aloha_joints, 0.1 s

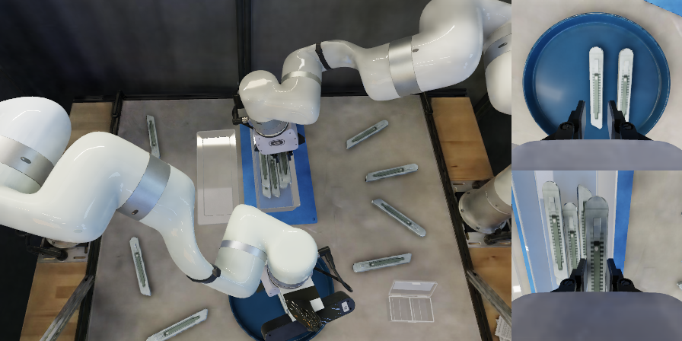R joints -16 29 4 87 -7 68 79, 136 -18 105, 1 -21 -98, 5 -98 21, 22. L joints -18 25 -1 77 1 49 51, -181 3 98, 0 0 -100, 36 -93 0, 26. Camera -323 60 978, 43 -1 -90, -3 -100 -1
[-0.317, 0.439, -0.020, 1.341, 0.013, 0.862, 0.897, 0.30, -0.271, 0.506, 0.063, 1.511, -0.114, 1.191, 1.385, 0.25]

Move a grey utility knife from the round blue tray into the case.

[-0.317, 0.447, -0.020, 1.338, 0.013, 0.849, 0.889, 0.41, -0.271, 0.506, 0.063, 1.511, -0.113, 1.191, 1.384, 0.00]
